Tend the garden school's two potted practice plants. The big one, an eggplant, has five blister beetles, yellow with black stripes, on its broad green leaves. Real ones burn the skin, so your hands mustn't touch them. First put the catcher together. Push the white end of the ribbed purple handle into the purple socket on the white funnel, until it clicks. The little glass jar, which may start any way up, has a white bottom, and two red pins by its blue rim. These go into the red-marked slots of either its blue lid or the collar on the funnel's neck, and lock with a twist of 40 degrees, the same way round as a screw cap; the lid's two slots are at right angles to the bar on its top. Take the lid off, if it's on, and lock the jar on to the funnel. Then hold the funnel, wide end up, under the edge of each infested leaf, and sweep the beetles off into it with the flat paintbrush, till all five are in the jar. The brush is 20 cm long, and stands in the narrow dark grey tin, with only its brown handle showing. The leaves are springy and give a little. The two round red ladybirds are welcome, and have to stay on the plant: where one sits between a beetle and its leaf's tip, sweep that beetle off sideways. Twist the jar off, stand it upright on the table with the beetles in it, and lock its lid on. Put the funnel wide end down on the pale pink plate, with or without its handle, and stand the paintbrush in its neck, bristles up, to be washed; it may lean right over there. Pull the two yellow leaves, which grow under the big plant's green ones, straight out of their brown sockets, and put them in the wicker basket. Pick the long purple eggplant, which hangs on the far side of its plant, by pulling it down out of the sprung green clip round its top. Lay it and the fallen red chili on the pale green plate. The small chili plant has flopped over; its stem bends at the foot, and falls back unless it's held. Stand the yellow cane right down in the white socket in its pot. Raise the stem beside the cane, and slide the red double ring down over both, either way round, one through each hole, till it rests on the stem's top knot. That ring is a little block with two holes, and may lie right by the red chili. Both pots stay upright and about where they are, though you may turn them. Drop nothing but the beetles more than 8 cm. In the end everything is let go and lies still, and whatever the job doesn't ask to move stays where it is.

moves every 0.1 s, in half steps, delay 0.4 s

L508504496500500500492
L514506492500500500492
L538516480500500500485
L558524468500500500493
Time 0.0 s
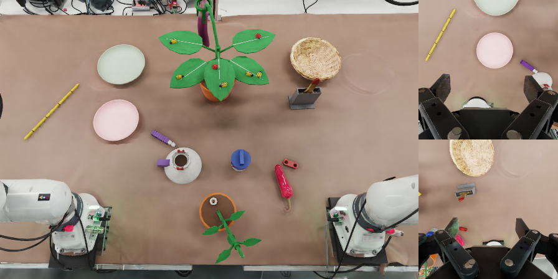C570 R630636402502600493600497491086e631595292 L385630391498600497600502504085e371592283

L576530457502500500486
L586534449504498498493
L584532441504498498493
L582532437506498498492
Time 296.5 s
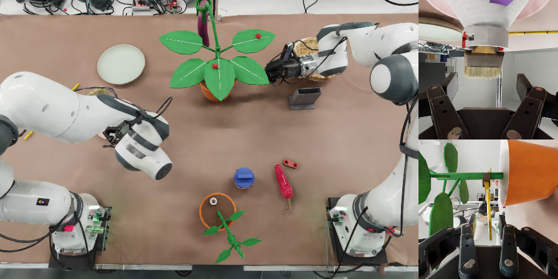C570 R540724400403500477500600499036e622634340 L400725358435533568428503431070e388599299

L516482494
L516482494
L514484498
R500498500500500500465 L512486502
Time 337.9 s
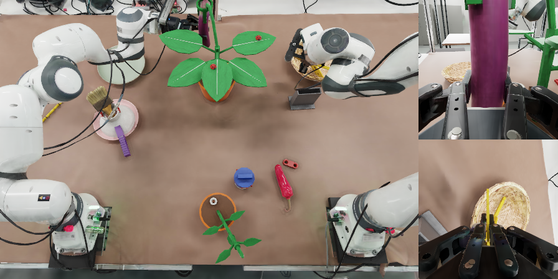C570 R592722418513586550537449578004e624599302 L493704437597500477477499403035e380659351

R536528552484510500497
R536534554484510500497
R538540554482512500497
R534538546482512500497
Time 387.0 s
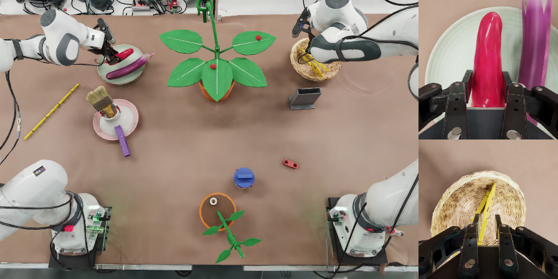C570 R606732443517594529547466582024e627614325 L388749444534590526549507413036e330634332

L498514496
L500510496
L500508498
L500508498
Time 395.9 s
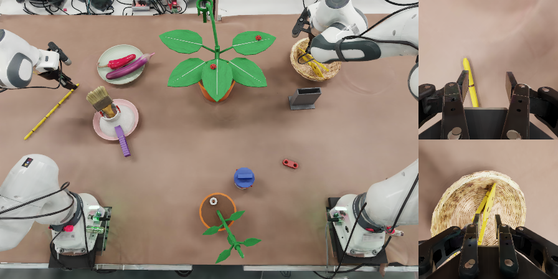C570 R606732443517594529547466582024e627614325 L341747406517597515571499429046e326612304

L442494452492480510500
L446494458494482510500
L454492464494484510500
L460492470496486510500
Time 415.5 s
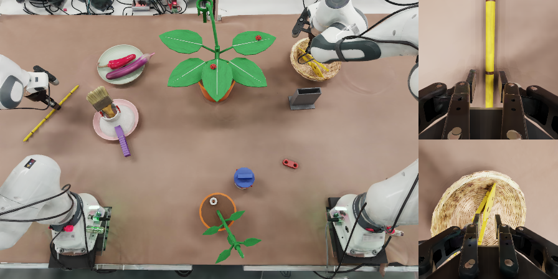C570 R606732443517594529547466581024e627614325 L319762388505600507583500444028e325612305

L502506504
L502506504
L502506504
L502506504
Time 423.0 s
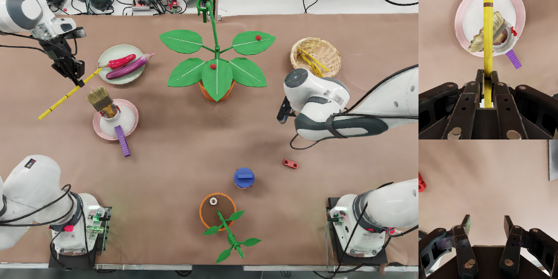C570 R598738345548587491538488592053e619594285 L378703378518589459595473484009e359596297

R422536471488506494500 L568504440482488500491e540492486
R422536471488506494500 L572508433482488500491
R414536463488506492500 L579512425478486500491
R424532471490506494500 L564510436482490502491
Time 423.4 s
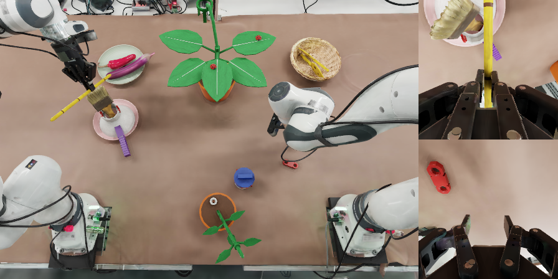C570 R591741334553584487536491593053e616596289 L389701371522585451595471492009e361596298

R426530473492506494500 L564510434482488502491
R432530474492506494500 L568508432482486502491
R434528474492506494500 L577510425480484500491
R442524480494506494500 L562508436484488502491
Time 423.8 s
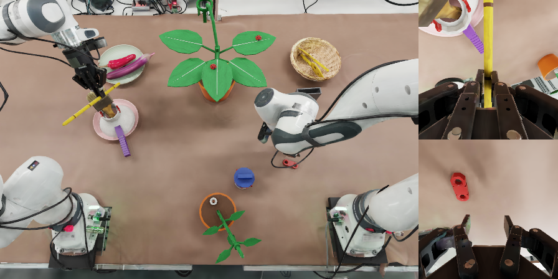C570 R584745328556581482536495593053e612599296 L399702364526580445595469500009e362596298

R450522486496506496500 L564510434482490502491
R456520492496506496500 L568512432482488502491
R460518494498506498500 L579514427480486500491
R464516496498506498500 L566512438484488500491
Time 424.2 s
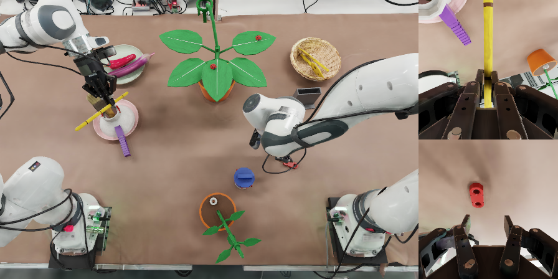C570 R578747323558578479536499593053e608603302 L408704357530574440594468508009e363596298

R466514498 L568516438484488500491
R470512500 L572518437482486500491
R472512502 L582520431480484500491
R474510502502506498500 L570518441484486500491
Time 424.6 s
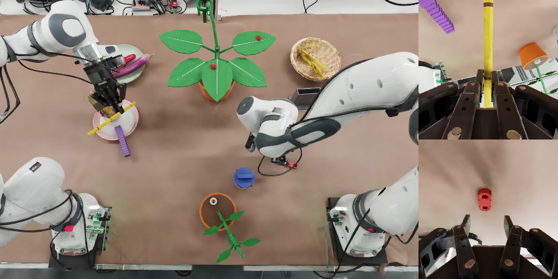C570 R575749321559577477536501593053e606605305 L417705349533569435594469515009e365596298

R474510502502506498500 L572516439482486498491
R476510502 L576512437480486498491
R480510502 L584512431478484498491
R482510502 L570510441482486498491e508502504
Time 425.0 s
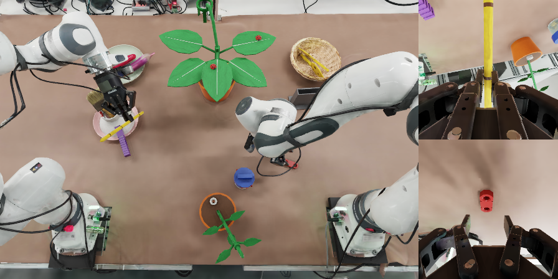C570 R574749321560577476536501593053e606605306 L426706342536563432593470522009e366596299

R484508504 L570506437482486498491e514500498
R486508504 L570504433480486498491
R486508504 L575502427478484498491
R486508504 L562504440484486500491
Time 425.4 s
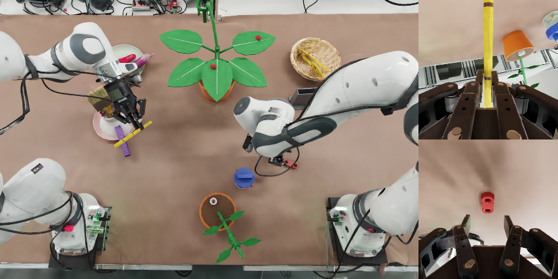C570 R573749321560576476537501593053e605606307 L435708335540558429592472529009e366596300

R486508504 L564502436482486500491e522496488
R486508504 L566498434482486500491
R486506504 L571496425480484502491
R490506502 L558502438484486502491
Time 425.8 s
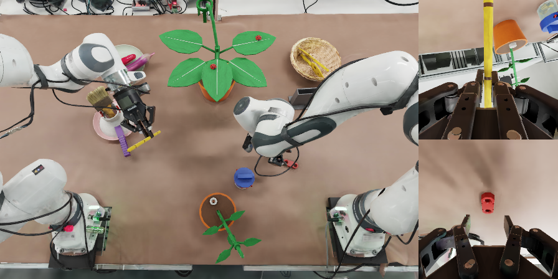C570 R573750321560576476537501593053e605606307 L445707327545550426590473536009e366597300

R496504502 L556504436484486504491e528494480
L558504434484486504491
R502500504 L565502428482484504491
R502500504 L552506438486488504491
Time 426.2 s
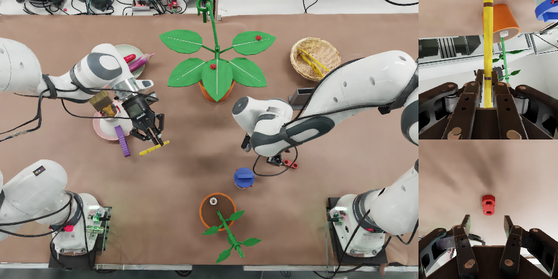C570 R571750321559576475538500592053e604607308 L454705319549542424587475543009e368597300

R502500506 L554508436486488506491
R502500504 L558506436484486506491
R502500504 L565502430480482504491
R502500504 L552506440484486504491
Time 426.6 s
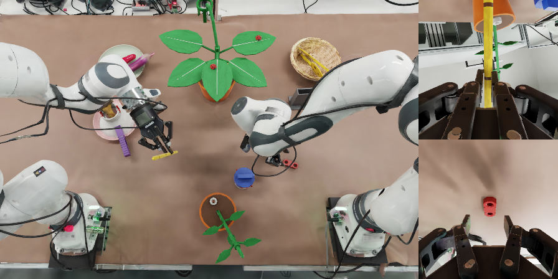C570 R571751320559576475538501592053e604608309 L463703311553535423585479549009e370596300

R502500504 L552506436482486504491
R502500504 L556504436480486504491
R502500504 L567498428478484502491e508506516
R502500504 L554500438482486502491e506506514
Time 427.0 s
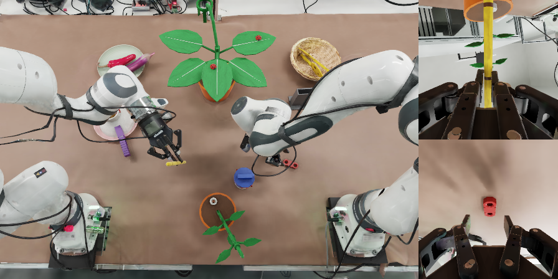C570 R571751320559576475538501592053e604608309 L472701303557529423582483555009e372596299

R502500504 L554500436480486502491
R502500504 L552502438480486502491
L554500438480484502491
L546500444482486502491e504514530
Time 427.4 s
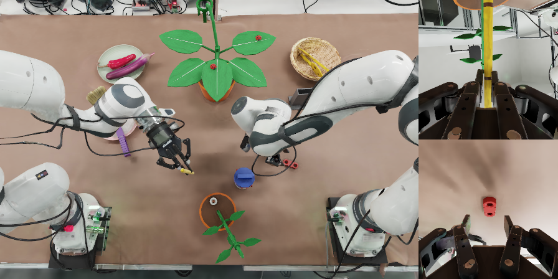C570 R571751321559576475539501592053e604608309 L480700294561524424579488560009e373597300

L538502452484488502491
L532504460486490502491
L528506466488490502491
L522508470490490502491
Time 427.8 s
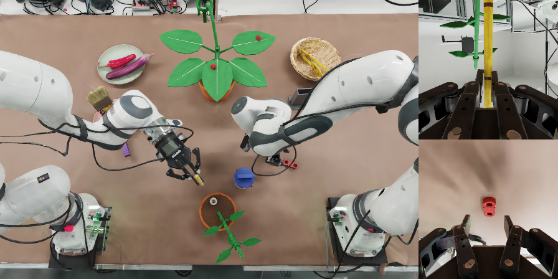C570 R571751321559576475539500592053e604608309 L489698286564517426576492564009e374598304

L518508476490490502491
L514510478492492502491
L512510480494492502491
L512512480496492502491e512504506
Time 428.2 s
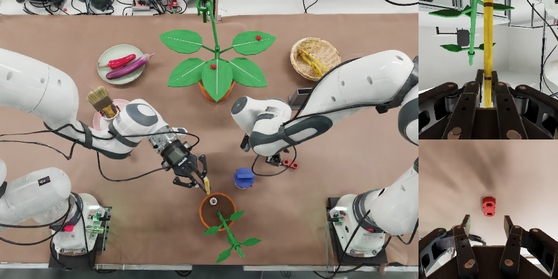C570 R571751321559576475539500592053e604608309 L494697281567513426574496567009e374600307

L514510480496492500491
L510512484498494500491
L506514488
L502512494
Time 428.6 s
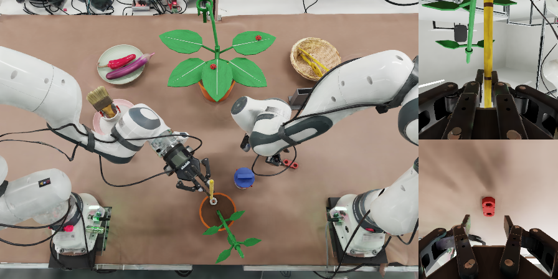C570 R571751321560576475538500592053e604608309 L496696279568510427573499568009e374601310

L502510498500494500491
L502510498502494500491
L502510498502494500491
L502510498502494500491
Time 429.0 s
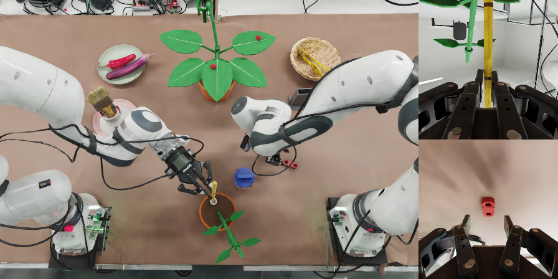C570 R571751321560576475538500592053e604608309 L497697277568509427573501568009e375601310

L502510498502494500491
L502510498502494500491
L500510494
L498510492
L496508490
L496506492
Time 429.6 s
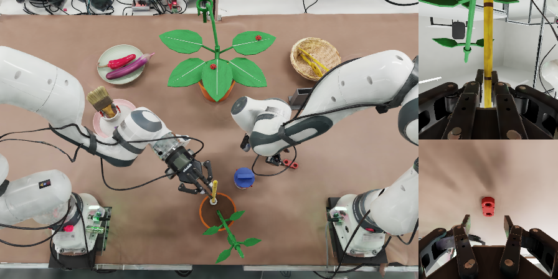C570 R571751321560576475538500592053e604608309 L498697277569509428572502569009e375602311

L496506494
L496506494
L496504494
L496504494
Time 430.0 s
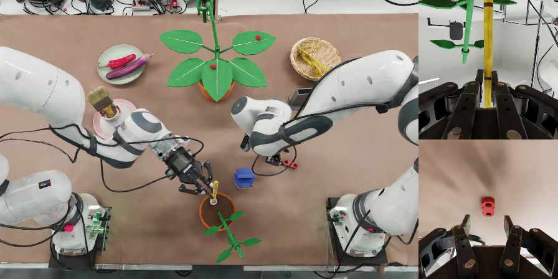C570 R571751321560576475538500592053e604608309 L498697277570509429571501570009e375602311

L496504494
L496504494
L496504494
L496504494
L498502496
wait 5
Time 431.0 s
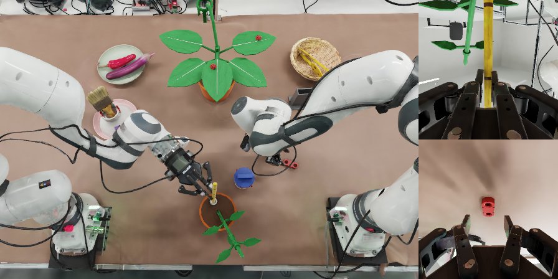C570 R571751321560576475538500592053e604608309 L498698276570509429571501570009e375602311

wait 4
L500506504
L498512506
L498514506
L498516506
L498520504
L500518504
L500512502
L502504500
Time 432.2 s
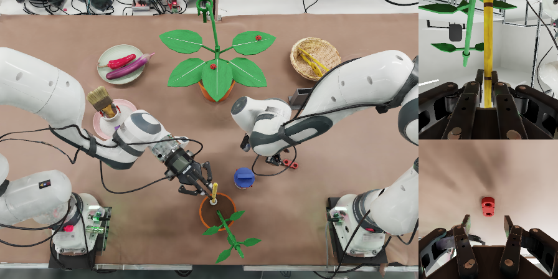C570 R571751321560576475538500592053e604608309 L498699277570510430571501571009e376602311

hold
hold
hold
hold
